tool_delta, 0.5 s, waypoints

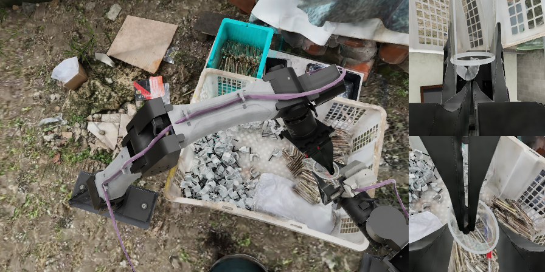R 162 819 97, -50 27 82, 85 -1 52, 46. L 159 765 94, 39 73 -56, 83 -1 56, 3. Camera 1224, -13 97 21, 99 13 0

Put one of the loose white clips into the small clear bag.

R500499501500500500499 L498500497500500501515
